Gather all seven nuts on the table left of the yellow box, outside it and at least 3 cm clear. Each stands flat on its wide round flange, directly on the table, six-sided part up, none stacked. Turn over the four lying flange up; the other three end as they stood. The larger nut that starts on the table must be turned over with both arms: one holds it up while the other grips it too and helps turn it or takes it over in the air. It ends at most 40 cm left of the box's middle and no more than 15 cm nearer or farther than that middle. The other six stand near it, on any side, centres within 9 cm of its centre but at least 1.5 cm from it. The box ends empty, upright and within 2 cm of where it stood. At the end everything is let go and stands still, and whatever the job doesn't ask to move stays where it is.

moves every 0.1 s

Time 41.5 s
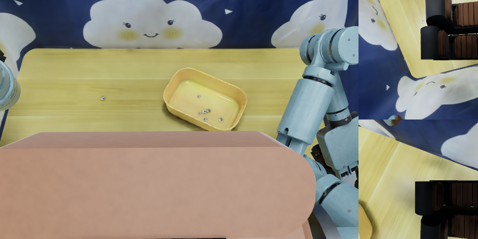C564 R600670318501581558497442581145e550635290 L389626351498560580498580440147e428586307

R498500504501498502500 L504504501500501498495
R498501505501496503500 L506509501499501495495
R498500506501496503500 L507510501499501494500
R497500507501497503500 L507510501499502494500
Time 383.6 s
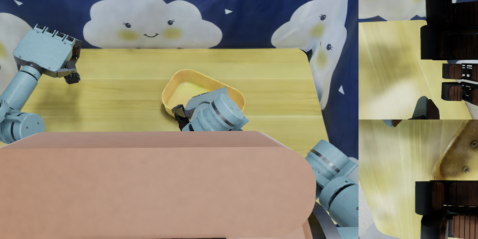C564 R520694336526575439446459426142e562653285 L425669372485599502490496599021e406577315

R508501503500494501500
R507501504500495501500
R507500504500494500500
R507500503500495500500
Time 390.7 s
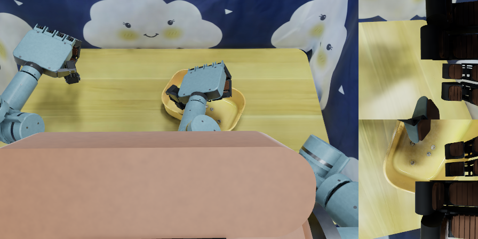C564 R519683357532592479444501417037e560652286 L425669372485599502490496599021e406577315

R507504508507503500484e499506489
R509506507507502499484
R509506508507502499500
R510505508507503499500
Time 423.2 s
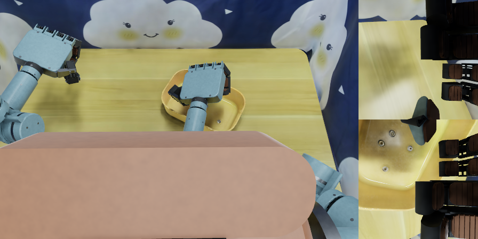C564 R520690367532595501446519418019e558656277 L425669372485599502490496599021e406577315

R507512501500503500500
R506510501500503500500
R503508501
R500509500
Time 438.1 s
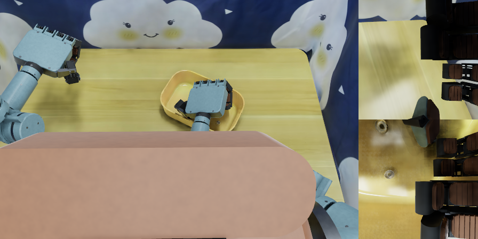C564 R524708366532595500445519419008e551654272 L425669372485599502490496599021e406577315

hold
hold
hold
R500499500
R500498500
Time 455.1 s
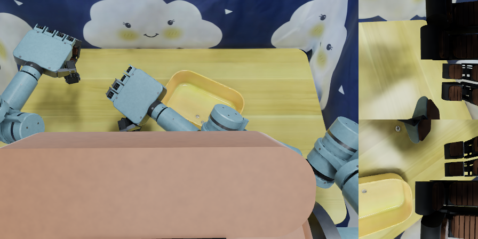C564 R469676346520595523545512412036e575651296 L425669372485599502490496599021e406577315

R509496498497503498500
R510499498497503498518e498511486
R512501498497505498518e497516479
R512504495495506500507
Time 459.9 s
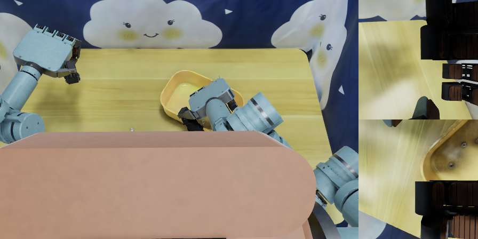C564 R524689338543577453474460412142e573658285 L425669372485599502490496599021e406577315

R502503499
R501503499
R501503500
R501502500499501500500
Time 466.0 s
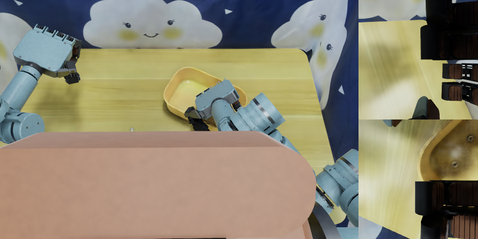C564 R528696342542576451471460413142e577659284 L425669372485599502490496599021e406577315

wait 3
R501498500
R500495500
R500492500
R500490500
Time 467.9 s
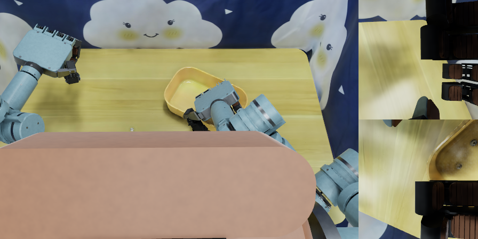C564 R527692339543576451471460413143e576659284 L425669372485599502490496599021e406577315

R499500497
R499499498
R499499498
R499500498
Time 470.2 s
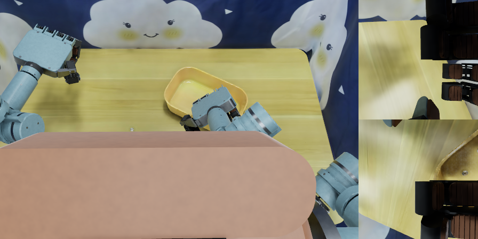C564 R525694335543576451471460413143e575660282 L425669372485599502490496599021e406577315

R499501499
R500502499
hold
R500501500
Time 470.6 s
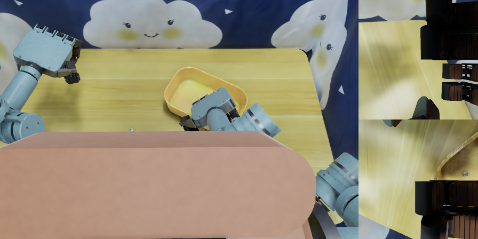C564 R525694334543576451471460413143e575660282 L425669372485599502490496599021e406577315

R500501500
R500502500
hold
R500501500
R500501500
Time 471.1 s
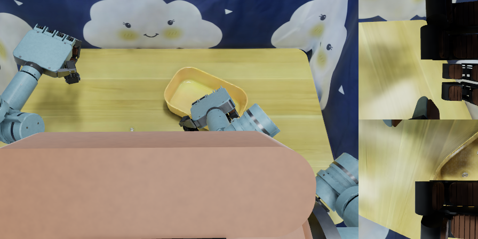C564 R525694335543576451471460413143e574660282 L425669372485599502490496599021e406577315

hold
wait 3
R500500503500504500500
R501500505500508500500
R500500503500505500500
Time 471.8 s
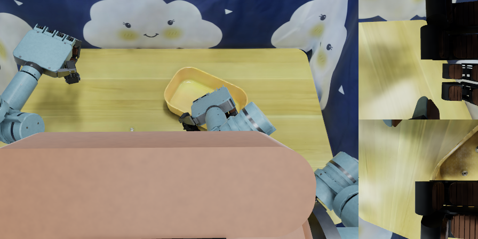C564 R525694336539576449466460415143e573659282 L425669372485599502490496599021e406577315

R500500503500504500500
R501500504500506500500
R501500504500506500500
R500500503500504500500
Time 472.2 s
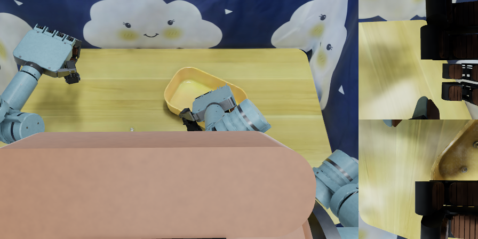C564 R525695338534577446459460418143e570658283 L425669372485599502490496599021e406577315

R500499503500503500500
R500500503500504500500
R500500503500504499500
R500500503500503499500
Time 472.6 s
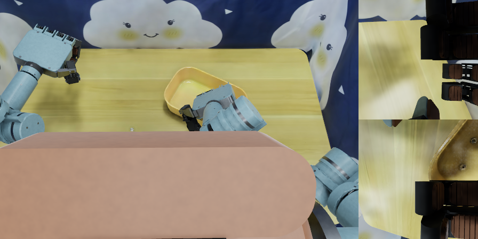C564 R525695339532576444454460420142e568657283 L425669372485599502490496599021e406577315

R500500502500502500500
R501500502499503500500
hold
R500500501
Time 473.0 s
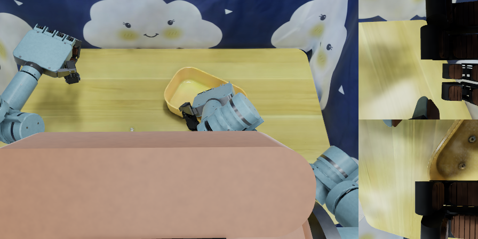C564 R525694340530576442451460422142e567656284 L425669372485599502490496599021e406577315

R500500502500502500500
R500500502500503500500
R500500502500503500500
R500500502
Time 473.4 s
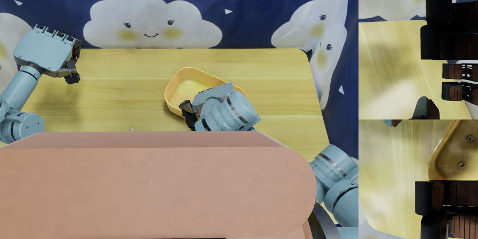C564 R525694341527576441449460424142e566655284 L425669372485599502490496599021e406577315

R500500502500502500500
R501500503500503500500
R501500502
hold
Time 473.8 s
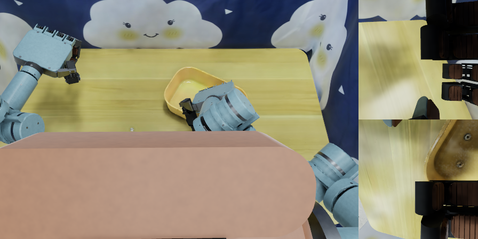C564 R525694341526576441447460426142e565655285 L425669372485599502490496599021e406577315

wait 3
R500499501
R499499503
R500500502
hold
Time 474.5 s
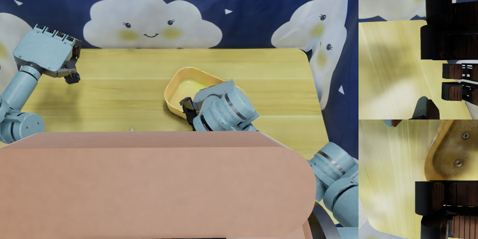C564 R526694342526576440446460426142e565654285 L425669372485599502490496599021e406577315

R500497500
R500495500
R500493501
R499492500
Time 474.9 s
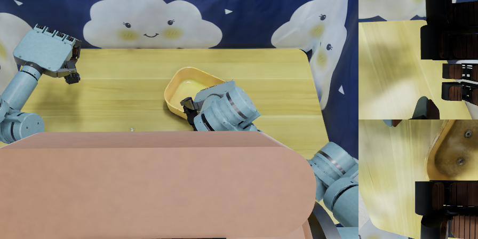C564 R526694342526575439446459426143e565654286 L425669372485599502490496599021e406577315

R501495496500497500500
R503499492500494500500
R504500492500494500500
R503500493500494500500
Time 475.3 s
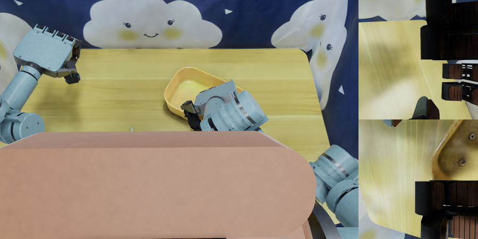C564 R526691339530576442452460422143e567656285 L425669372485599502490496599021e406577315

R503500494500494501500
R503500494500495501500
R503500494501496500500
R503500495501496500500
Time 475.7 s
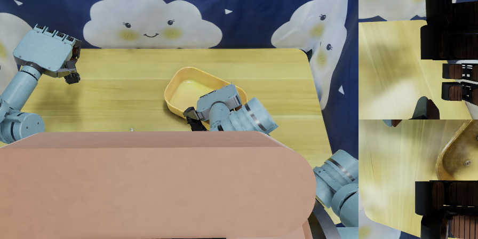C564 R528691336534576445458460419143e571658283 L425669372485599502490496599021e406577315

R502501496500496500500
R502500496500497500500
R501500497500498500500
R501500498500497500500
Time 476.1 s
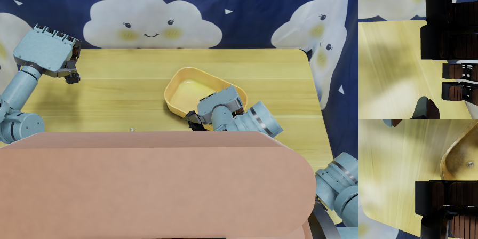C564 R529692334538576447463460416143e574660282 L425669372485599502490496599021e406577315

R501500497
R501500497500498500500
R501500498
R501500498500498500500
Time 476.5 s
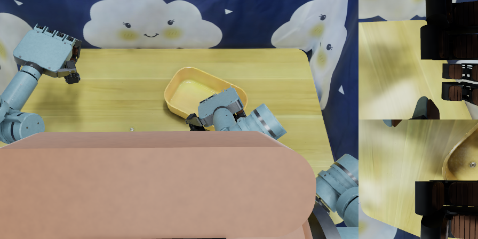C564 R529692333539576448465460415143e575660281 L425669372485599502490496599021e406577315

R501500498
R501500499500498500500
R501499498
R501499498500498500500
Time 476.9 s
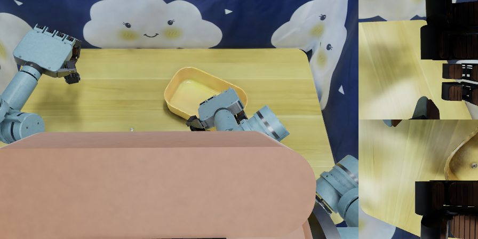C564 R529692332541576449468460414143e576661281 L425669372485599502490496599021e406577315

R501500498
R501500498500499500500
R501500498500498500500
hold
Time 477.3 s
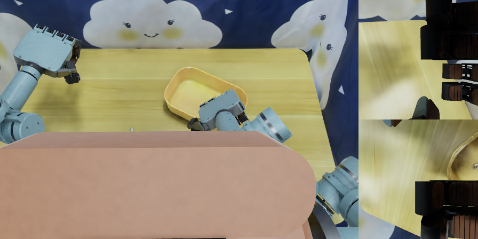C564 R530692331542575450470459414143e577661281 L425669372485599502490496599021e406577315

R501500499500498500500
R500500498
hold
hold
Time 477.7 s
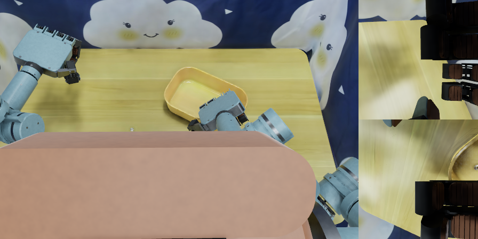C564 R530692331543575451471459413143e578662280 L425669372485599502490496599021e406577315

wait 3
R499501499
R499502499
R499502499
R499501499
R499502498
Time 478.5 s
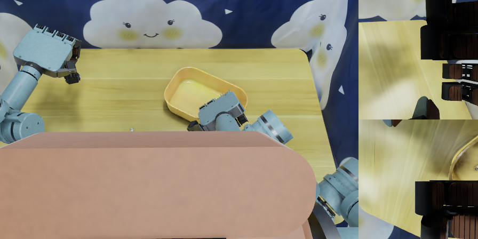C564 R530693330544575451472460413143e578662280 L425669372485599502490496599021e406577315

R499502499
R499501499
R500501499
R500502499
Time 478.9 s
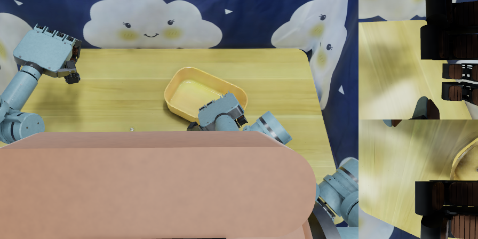C564 R530693330544575451471460413143e578662280 L425669372485599502490496599021e406577315

hold
R500501500
R500501501
R500502500
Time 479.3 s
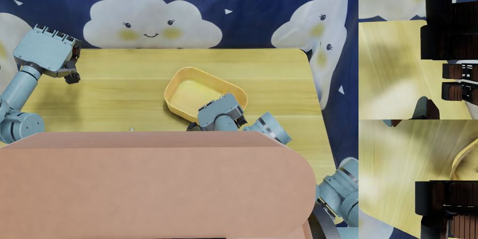C564 R529694330544575451472460413143e578662279 L425669372485599502490496599021e406577315

hold
R500501500
R500501501
R500502500
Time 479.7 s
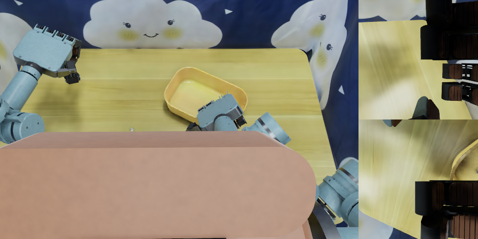C564 R529694330544576451472460413143e578662279 L425669372485599502490496599021e406577315

hold
hold
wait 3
R499500503500505500500
R499500507500509500500
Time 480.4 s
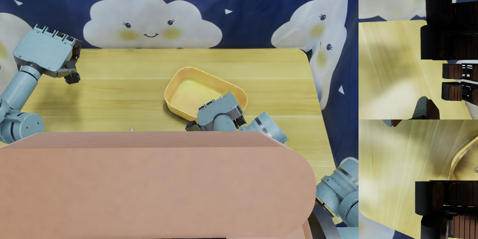C564 R529694331541576450469460414142e577662279 L425669372485599502490496599021e406577315

R498500507500509500500
R499500507500509500500
R499499505500505500500
R499500504500504500500
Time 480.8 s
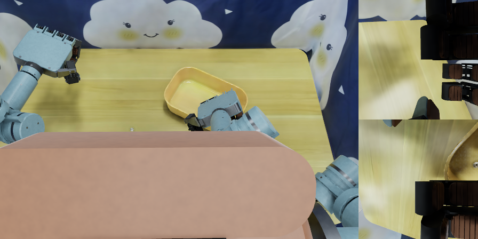C564 R528694334534576445458460419142e573660280 L425669372485599502490496599021e406577315

R499500505500506500500
R499500505500506499500
R499500503500504500500
R500500503499503500500
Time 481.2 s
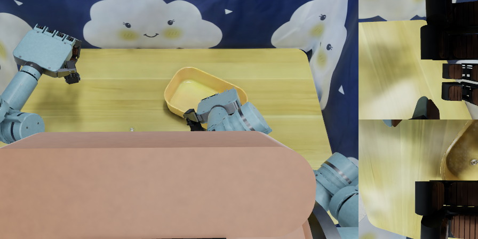C564 R528694335530576442452460422142e570659281 L425669372485599502490496599021e406577315

R500500504500504500500
R499500503500504500500
R499500503500503500500
R499499503500503500500
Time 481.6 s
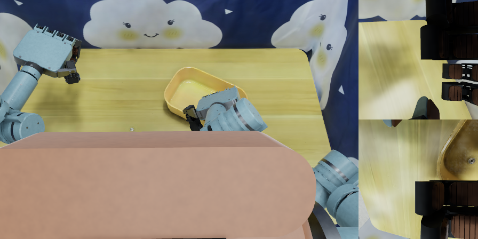C564 R528694337527576441448460425142e568658282 L425669372485599502490496599021e406577315

R500500502
R500500501500502500500
R500500502
R500500502500502500500
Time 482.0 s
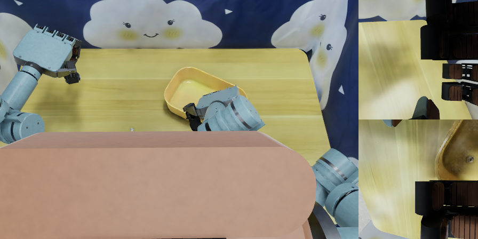C564 R528694338524576440445460427142e567657283 L425669372485599502490496599021e406577315

R500500502
R500500502500502500500
R500500503500503500500
R499500502
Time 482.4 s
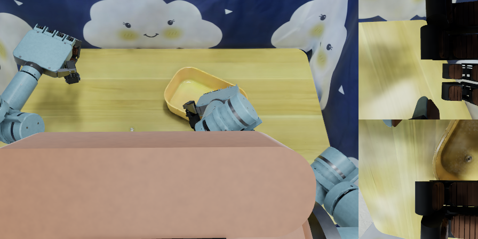C564 R527694339522576439443460428141e566656283 L425669372485599502490496599021e406577315

R499499502500502499500
R500500502500503500500
R500500502
R500500502500501500500
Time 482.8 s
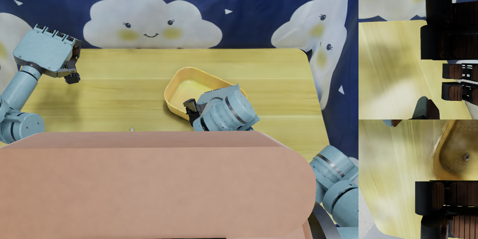C564 R528694340520576438441460430141e565655284 L425669372485599502490496599021e406577315

hold
hold
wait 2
R498499500
R495499500
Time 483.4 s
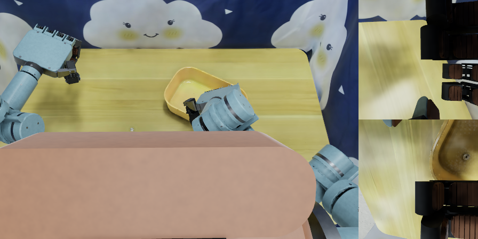C564 R527694340521576438440460431141e564655284 L425669372485599502490496599021e406577315

R497500500
hold
R500498500
R500496500
R500494500
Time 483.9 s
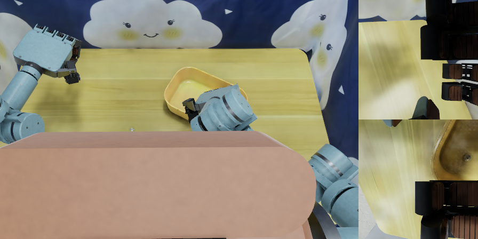C564 R527694339521575438440460431142e563654284 L425669372485599502490496599021e406577315

R500492501
R495476502503500499476
R491460503507500498476
R488472504510501498467
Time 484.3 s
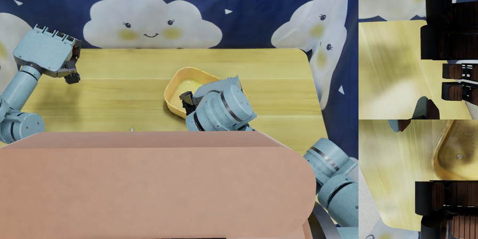C564 R525684340522578441439464430116e560651286 L425669372485599502490496599021e406577315

R487489503510501498472
R487494502509501498500
R490495502507501498500
R496499506506500498471
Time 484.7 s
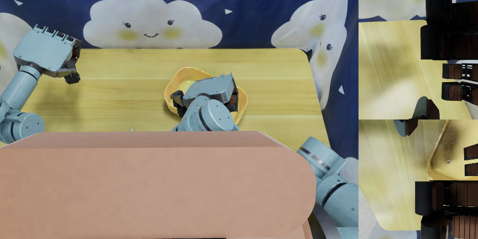C564 R520681341523585452437475427086e556650285 L425669372485599502490496599021e406577315

R501502512508501499471
R503503513508501499500
R503503512507501498500
R502502507505501498500
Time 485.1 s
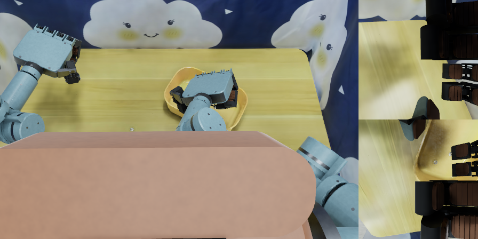C564 R521681347523590463435486425056e557651285 L425669372485599502490496599021e406577315

R503503507504500499485
R504504511505499499484
R506504512506499498500
R506504512506500498500
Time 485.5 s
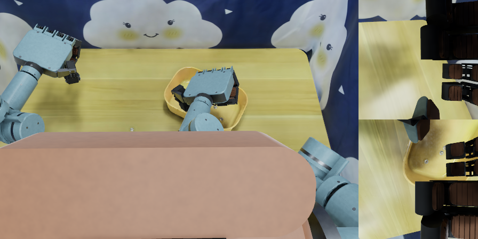C564 R522682352525592471436494424039e559652285 L425669372485599502490496599021e406577315

R506504512506500498500
R504502509505500498500
R504503509504499498481
R505505511505499499481
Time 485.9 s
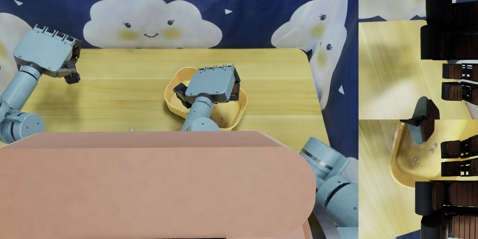C564 R523683356527594478436500423025e561653285 L425669372485599502490496599021e406577315

R507505511506500498500e503506493
R506505511505499498500e501506491
R505507510505499498500
R505505509505499498500
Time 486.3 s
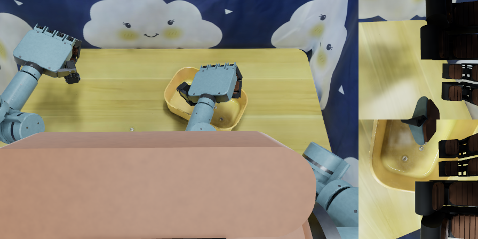C564 R526686361529595487437509423019e562655283 L425669372485599502490496599021e406577315

R504507507503499499500
R503511506503500499500
R503512506504500498500e494503489
R503512506503500498500e494504487
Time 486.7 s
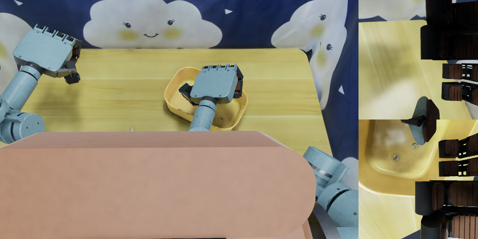C564 R528689365531595493438515423019e562656281 L425669372485599502490496599021e406577315

R502513504502500499500
R502511505503499499500
R502507503
R501507501e494501492
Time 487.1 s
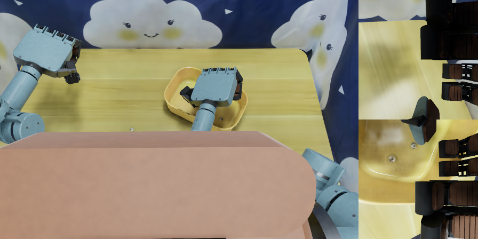C564 R528694367532595497438518423019e561656279 L425669372485599502490496599021e406577315

R500509500e491500490
R500510498
R500508499
R500506500
